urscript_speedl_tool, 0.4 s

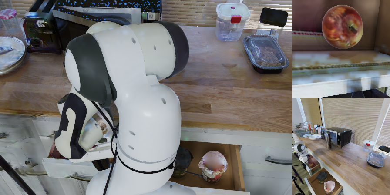R -142 939 524, 28 93 -24, 96 -29 -2, 2. Camera 833, 0 72 69, 100 0 0

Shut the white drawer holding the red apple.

speedl(in_tool([0.139, 0.009, -0.027, -0.02, 0.63, 0.21]), a=5)
rq_move(252)
